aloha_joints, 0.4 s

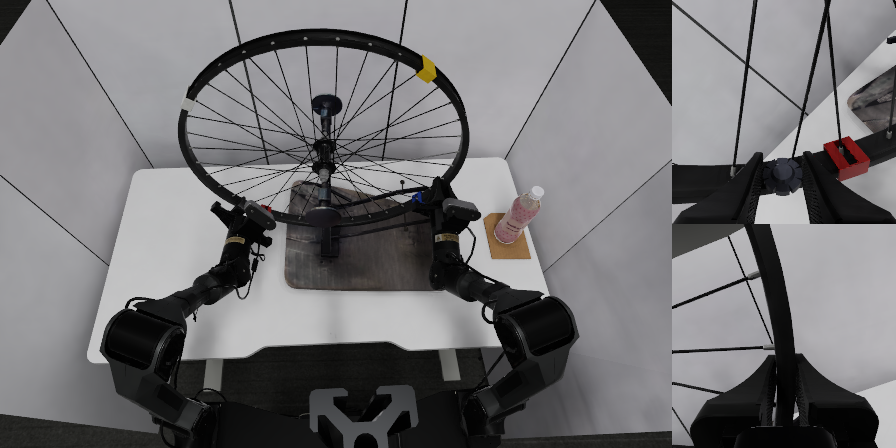R joints 19 98 -40 25 -63 3, 450 -249 281, 99 -7 11, -3 -95 -32, 13. L joints -22 96 -45 -34 -36 71, 455 206 204, 95 -3 -30, -24 -67 -70, 28. Camera -81 11 1035, 50 -2 -87, -4 -100 0
[-0.381, 1.681, -0.781, -0.590, -0.624, 1.235, 0.28, 0.327, 1.712, -0.690, 0.445, -1.095, 0.056, 0.13]

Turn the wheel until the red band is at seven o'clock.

[-0.505, 1.798, -0.759, -0.761, -0.948, 1.229, 0.00, 0.321, 1.710, -0.692, 0.427, -1.095, 0.066, 0.08]
